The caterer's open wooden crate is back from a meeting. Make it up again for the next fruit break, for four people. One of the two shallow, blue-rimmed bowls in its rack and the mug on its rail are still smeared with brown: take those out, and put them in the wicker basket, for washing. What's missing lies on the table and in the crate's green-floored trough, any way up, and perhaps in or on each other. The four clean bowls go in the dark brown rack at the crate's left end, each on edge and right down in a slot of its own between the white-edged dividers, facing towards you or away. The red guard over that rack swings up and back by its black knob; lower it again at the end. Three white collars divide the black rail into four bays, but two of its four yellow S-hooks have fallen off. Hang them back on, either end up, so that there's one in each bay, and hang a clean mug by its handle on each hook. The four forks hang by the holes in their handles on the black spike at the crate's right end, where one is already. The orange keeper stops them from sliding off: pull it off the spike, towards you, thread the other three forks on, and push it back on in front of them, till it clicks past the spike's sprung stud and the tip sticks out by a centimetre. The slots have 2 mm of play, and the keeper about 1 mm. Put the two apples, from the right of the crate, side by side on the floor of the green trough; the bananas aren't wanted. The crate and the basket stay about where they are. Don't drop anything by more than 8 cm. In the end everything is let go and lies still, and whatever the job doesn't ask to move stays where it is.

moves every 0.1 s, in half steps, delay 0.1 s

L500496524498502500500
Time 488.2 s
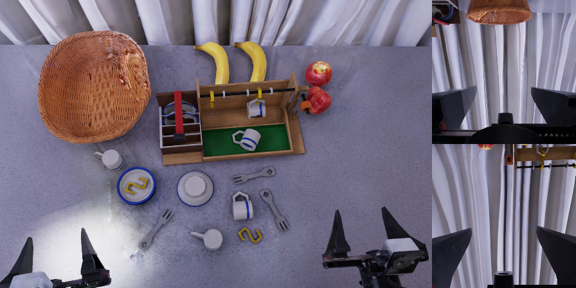C566 R566640283493505600400497493084 L434636271482503598402497482084

L502494548496502498500
L519488564490508493500
L533480567487512489500
L548480576475514486490
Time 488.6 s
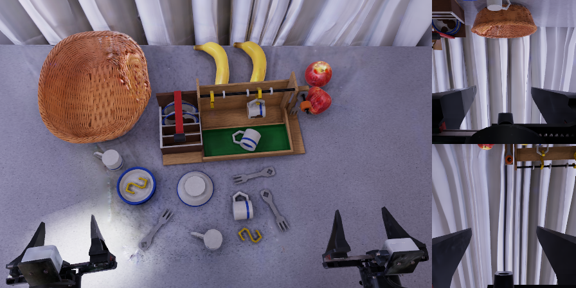C566 R566640283493505600400497493084 L438641280488517598401499488084

L560494581463514485490
L566508583457512487488
L566520581453510486493
L568522577453506490491
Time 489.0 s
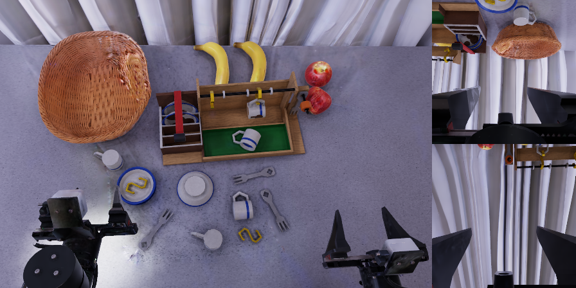C566 R566640283493505600400497493084 L450644295499544590400505496069

L570522576452504492494
L571526574452500496491
L571530574452498498494
L573532572452496500491
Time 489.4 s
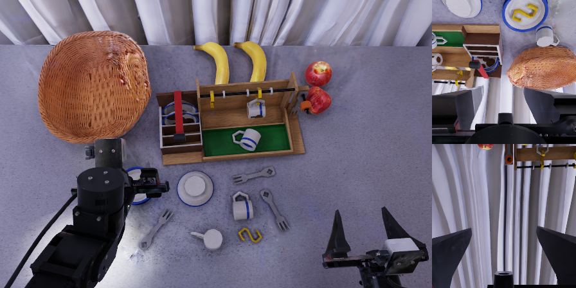C566 R566640283493505600400497493084 L464650309503570571400507497058

L571534568452494502494
L567538563455492507492
L562542559459492509494
L539544543471494508500
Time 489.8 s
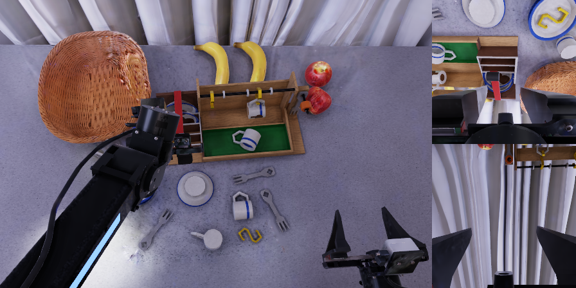C566 R566640283493505600400497493084 L478657322499588548400503493048

L518544531484496505500
L502524520494496504500
L501506516
L499494512
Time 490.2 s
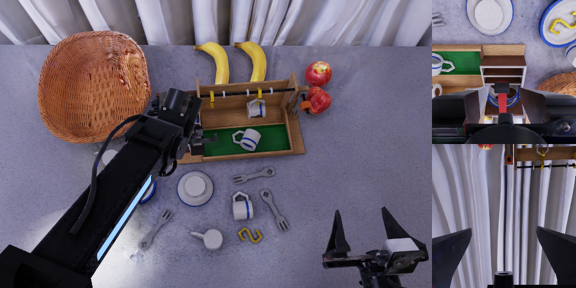C566 R566640283493505600400497493084 L480663324496591541400500492048

L499496510
L499496510
L501496510
L499498508
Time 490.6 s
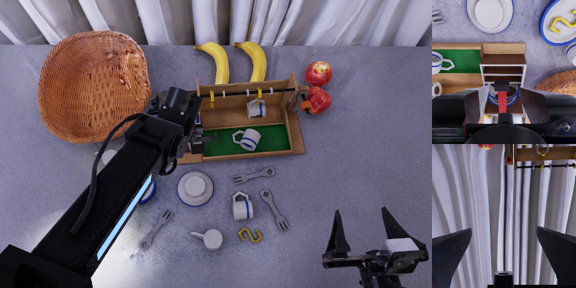C566 R566640283493505600400497493084 L480663325496591541400500491048

hold
hold
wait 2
L501518512
L502534522
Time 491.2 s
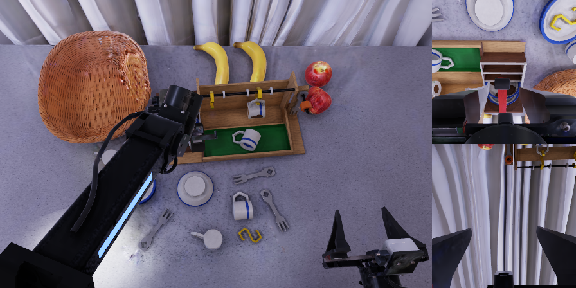C566 R566640283493505600400497493084 L480663326496591541400499491048

L502540524
L502532522
L503514516
L503504508
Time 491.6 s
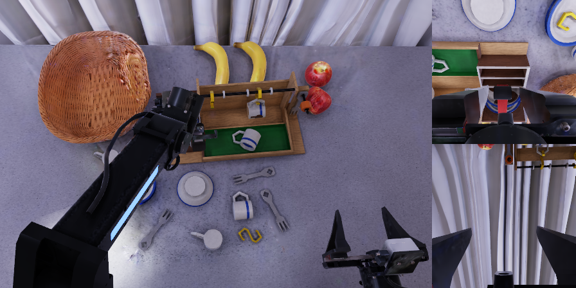C566 R566640283493505600400497493084 L480670330495591541401499490048

L502498504504502498460
L502498504504502498460
L502500502502502498467
L500498500500502500476
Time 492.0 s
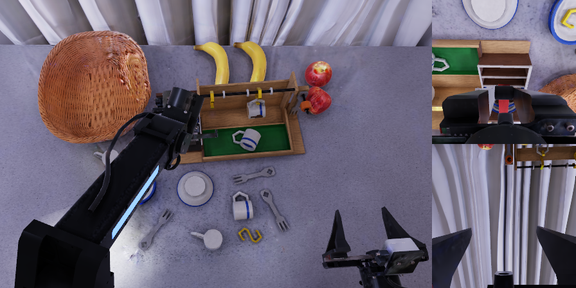C566 R566640283493505600400497493084 L481670330496591542400500490026

L500498500500502500476
L500498500500500500476
L500476504510500501490
L497456508518500501490
L497432518528500502490
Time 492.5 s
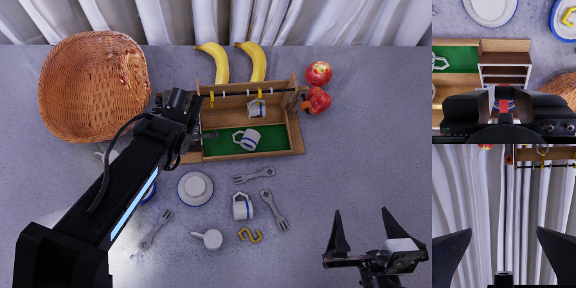C566 R566640283493505600400497493084 L481667331496588547400500491026

L496426526530500502490
L495426536532500502490
L495428542532498502490
L492436552532498502490
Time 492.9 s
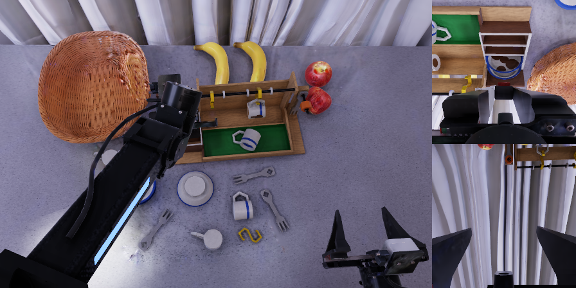C566 R566640283493505600400497493084 L480653337495577563400500491026

L492438558532498502490
L491438569536498505490
L490444575536498503490
L490454579536498503490
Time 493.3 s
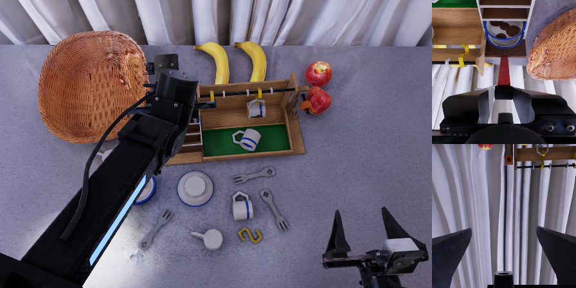C566 R566640283493505600400497493084 L479643348493563577400500491026

L490464581536498503490
L490474579534498503490
L490482573530498502490
L492490558522498502490
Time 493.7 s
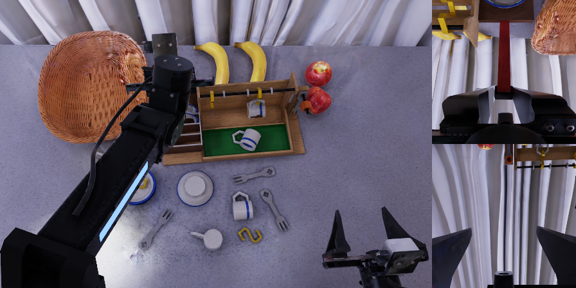C566 R566640283493505600400497493084 L478639363492546589400500491026

L493494544518498501490
L493498538516498501490
L493498536516498501490
L496498524510498501490
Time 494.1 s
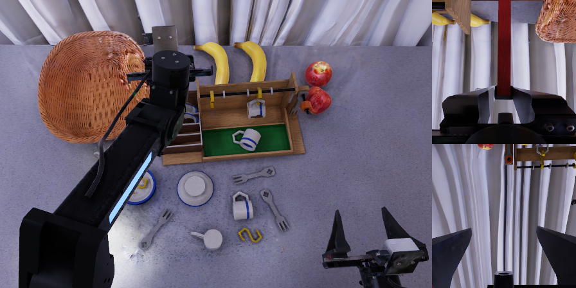C566 R566640283493505600400497493084 L477639370492537593400500491026

L497498512
L496498506
L496498506
L498498506
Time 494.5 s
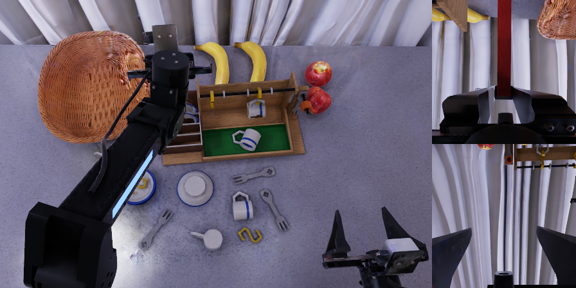C566 R566640283493505600400497493084 L477639371492536593400500491026

L498498504
hold
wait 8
L498498500500498500522
L498498500500498500522
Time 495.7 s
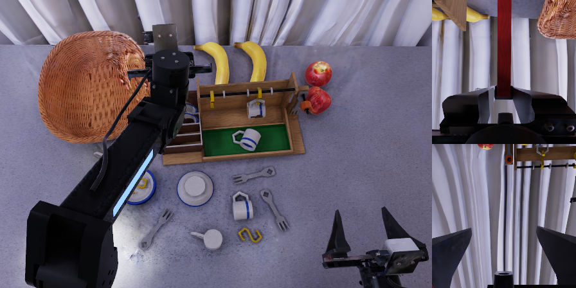C566 R566640283493505600400497493084 L477639371491535593400499491028

L498498500500500500518
L512506497498508498500
L518502477496508498500
L515494457496506498500
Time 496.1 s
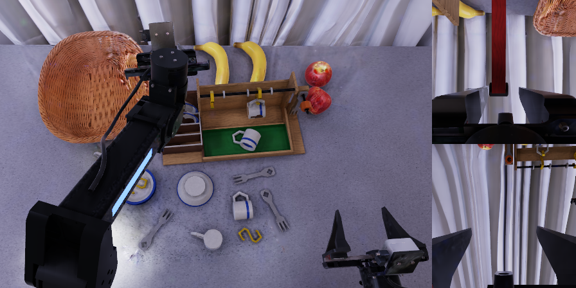C566 R566640283493505600400497493084 L475638370490535593401499489046

L512484443498504500500
L511480437502506500500
L502504448502514506500
L495526463499524510500
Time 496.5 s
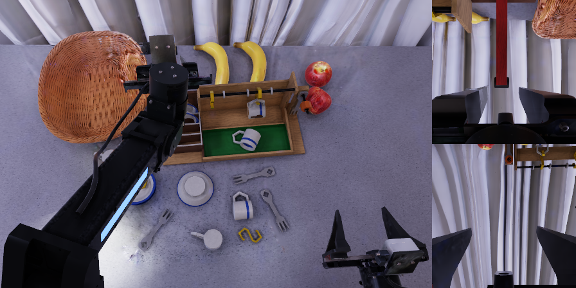C566 R566640283493505600400497493084 L477636359493535594400499493046

L486554469501538518492
L481568466504548522492
L481570464512554527490
L485568463516556529494
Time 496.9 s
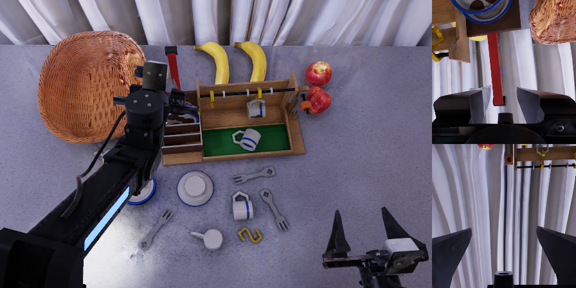C566 R566640283493505600400497493084 L471649353512535593402487517037

L487566463522556530491
L485574461524556530494
L485574459528554530491
L485572457532554533494
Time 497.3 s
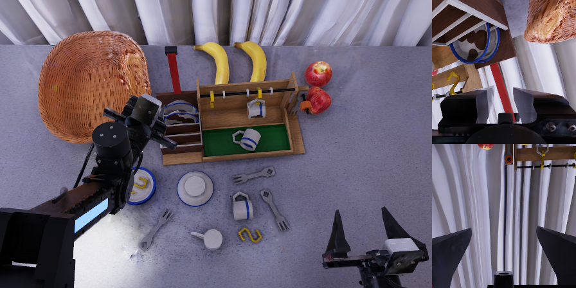C566 R566640283493505600400497493084 L466663346536527589416468544026

L493562463532548529493
L496556470530542524495
L511538489521530518500
L521526508513520511500
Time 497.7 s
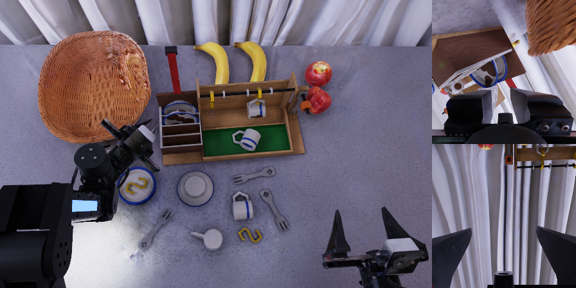C566 R566640283493505600400497493084 L464675342553520582435448555019

L521508510508510505500
L514508499502506502500
L506506494
L506504494
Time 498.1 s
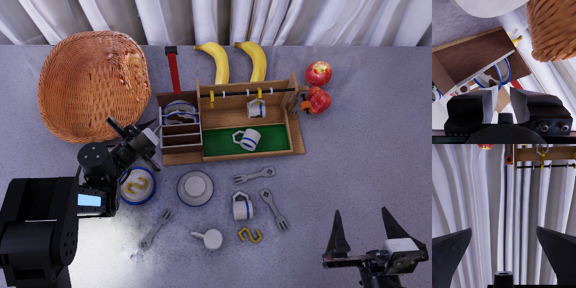C566 R566640283493505600400497493084 L466675344555517581438444555019

L506506494
L506506494
L504506494
L502506494
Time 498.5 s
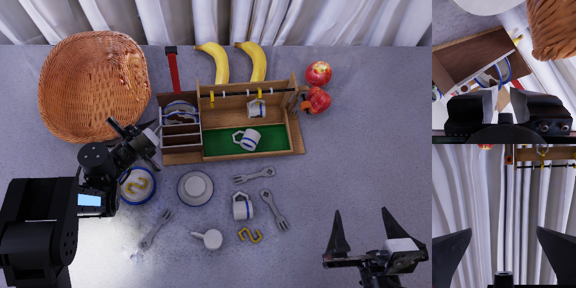C566 R566640283493505600400497493084 L466675343556517581438444555019

L502506496
L500504498
hold
hold
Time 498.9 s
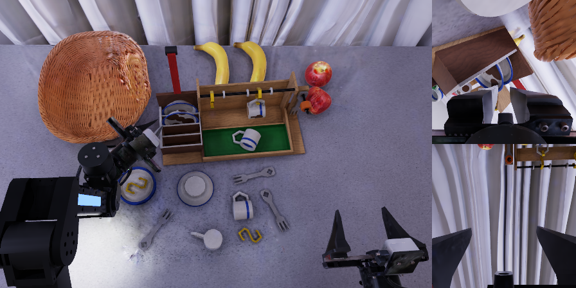C566 R566640283493505600400497493084 L466676343557518580439444556019

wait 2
L511502513
L520506526
L522506532
L516502529
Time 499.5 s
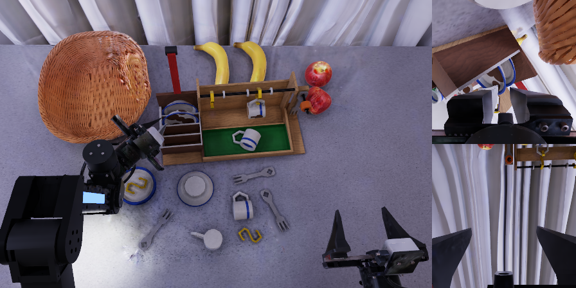C566 R566640283493505600400497493084 L470677346558518580439444557019

L510500525
L512502523
L507500517
L501500510
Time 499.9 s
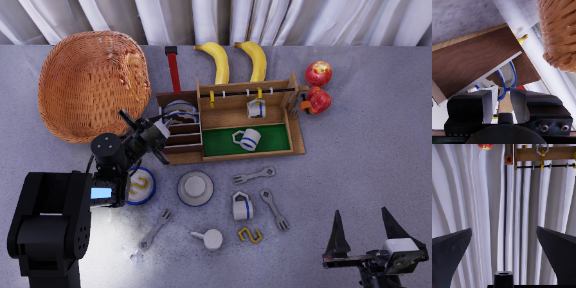C566 R566640283493505600400497493084 L472678349557519580439444557019

L498496506500498498482
L498498506500498498482
L498496506500498498493
L498496506
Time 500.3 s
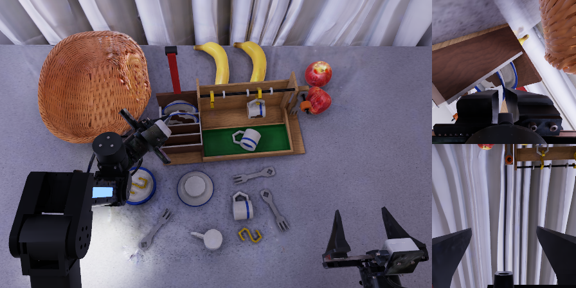C566 R566640283493505600400497493084 L472678350557519580439445557004

L498498504
L498498504
L498498504
hold
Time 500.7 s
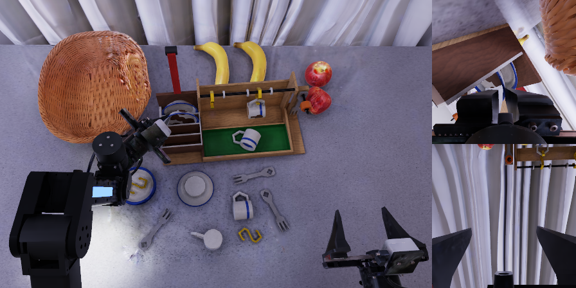C566 R566640283493505600400497493084 L472678350558518580439445557004

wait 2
L498476502
L498454500
L498428500
L500414500
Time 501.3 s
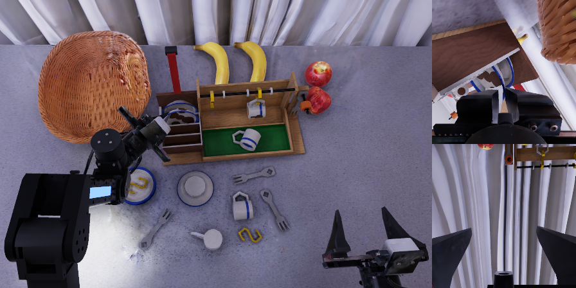C566 R566640283493505600400497493084 L472672350557519580438446557004

L484422497
L471438488
L445450488494502498498
L433450489490500495498
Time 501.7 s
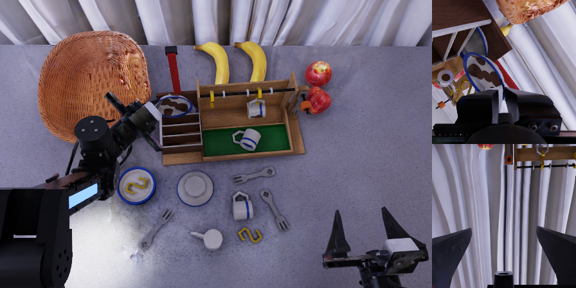C566 R566640283493505600400497493084 L466658351555518581437445555004

L434466497473490482498
L443478510458478469498
L446496522440462449498
L442510528428448438498
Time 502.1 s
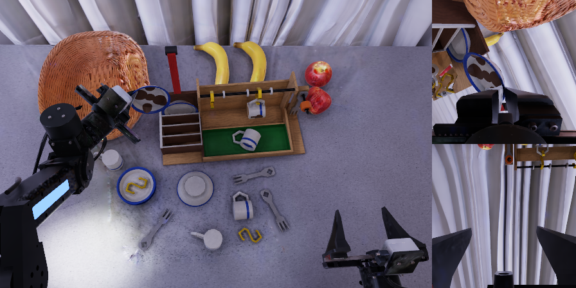C566 R566640283493505600400497493084 L453654353547529584421470554004

L433520531425438434498
L433526531427434434498
L433538531433430437498
L434550527434426441498
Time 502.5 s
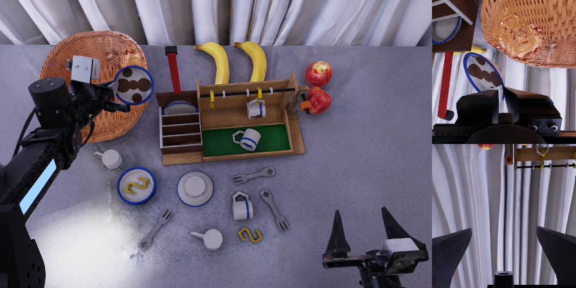C566 R566640283493505600400497493084 L440657361526552582404521517004

L434556527440424445498
L436556527446422450498
L436564525451420456498
L438570521453420460498
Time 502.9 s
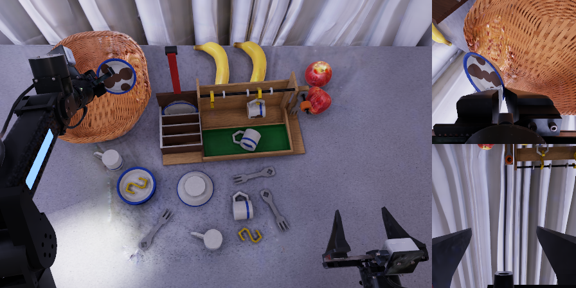C566 R566640283493505600400497493084 L427666369506573569420545460004

L453574512464436469498
L466580503472452478498
L482576501483472487498
L492574497490486493498
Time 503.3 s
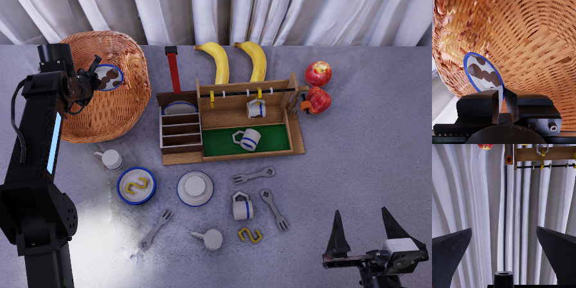C566 R566640283493505600400497493084 L419681372496584555446544429004

L498552500496494498498
L500534504
L502518502
L502506504
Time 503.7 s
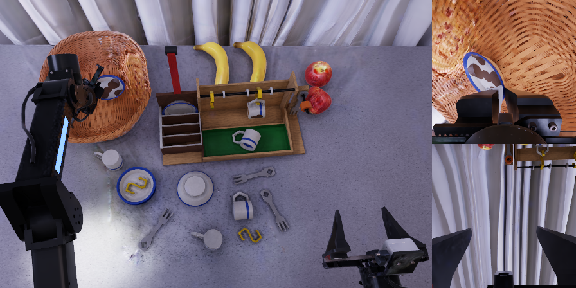C566 R566640283493505600400497493084 L419688371495585552449543426004

L504500504
L504500502
hold
hold
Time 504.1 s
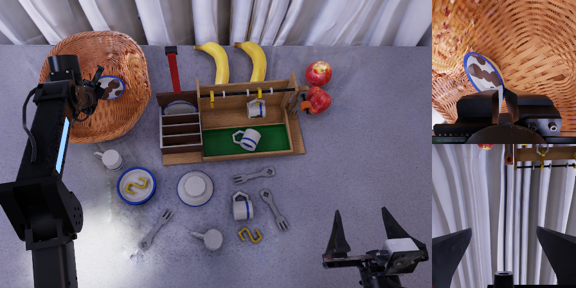C566 R566640283493505600400497493084 L419688371495585553449543426004

R496496526 L502500502502502498520
R490490551498498500500 L502500500502502498520
R470486578500494500494 L502500500500502500515
R453480593500490500494 L500494502
R440496600500492500491 L501474488
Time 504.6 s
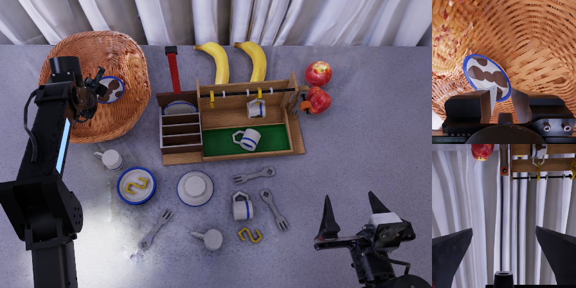C566 R561644295488515598401497489079 L419688372496584554448544427022

R438518602498494500494 L502468472
R438544600494498498492 L503438458
R440552600494500496495 L502420450504502500500
R443562596494504496494 L506428420500504496500
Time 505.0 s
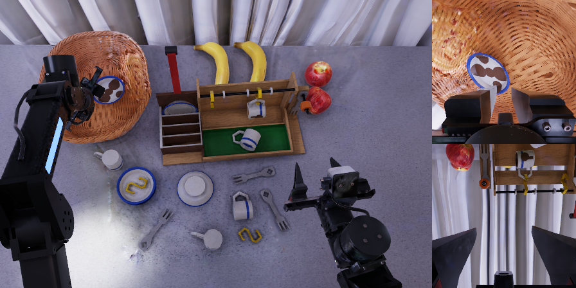C566 R548653314485522596401499485069 L420679364496585552448543426022

R443570592492506495500 L510444396494508494500
R443576590492506493492 L513456377491510489500
R445582588491508491494 L516454371493510489500
R449580584491508491493 L516452367493510489500
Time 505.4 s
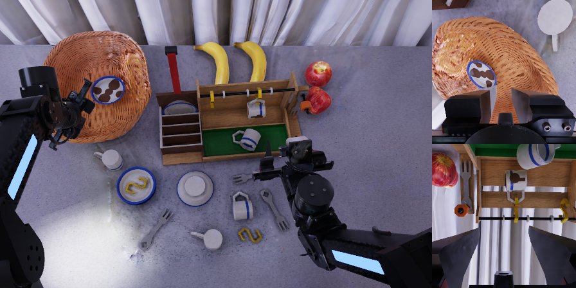C566 R536667331488527595401503487060 L423668341504588548447543427022

R454578583491508491500 L518450367495510490500
R471564568492506493500 L519454363493508487500
R486550553492504495500 L519456361491506485500
R498528528494504498500 L518458365491504485500
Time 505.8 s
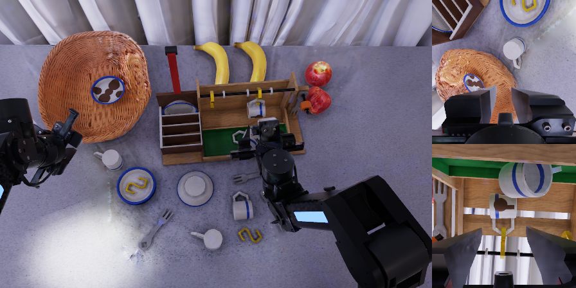C566 R529677345492531595401506490057 L426658316512588545447544428022

R505518510 L520460369493504487500
R506514498 L518468395495502490500
R504514498 L514478421495500490500
R506514498 L509490457496500494500
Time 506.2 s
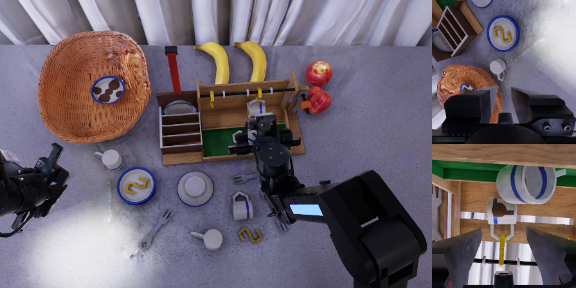C566 R529678347493532595401506490057 L428651296518588543450546427022

R506514498 L506498480
R504510498 L505502492
R502504500 L504502494
L504502494
